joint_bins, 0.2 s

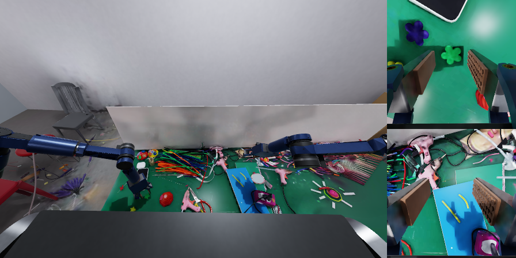R joints -26 20 -127 -137 -49 -84, 449 -329 218, 42 11 -90, -8 -98 -16, 52. L joints 34 51 -96 114 -55 70, 294 282 39, 0 0 -100, 60 -80 0, 41. Torso joints 149. Base. Camera 16 -1 822, 74 0 -67, 1 -100 1

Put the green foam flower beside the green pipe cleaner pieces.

128 128 128 128 128 128 177 129 129 128 129 128 115 142 128 128 128 128
